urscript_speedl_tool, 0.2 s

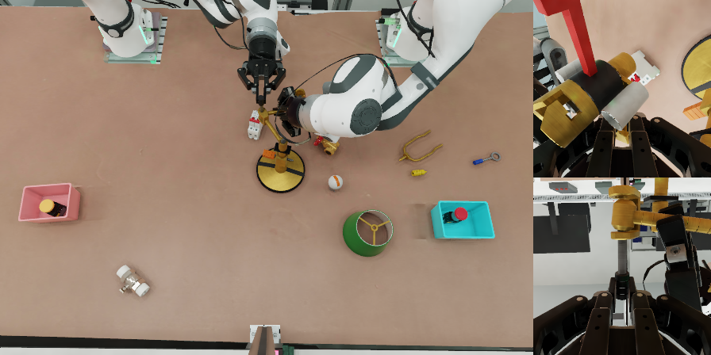R -17 754 496, -2 2 -100, 100 -2 -2, 16. L 29 819 494, -45 75 49, 18 61 -77, 13. Camera 1027, 0 94 34, 100 0 0

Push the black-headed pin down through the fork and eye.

speedl(in_tool([0.014, -0.002, 0.002, 0.00, 0.00, 0.00]), a=5) # right
rq_move(254) # right
speedl(in_tool([-0.002, -0.002, -0.001, 0.00, 0.00, 0.00]), a=5) # left
rq_move(254) # left
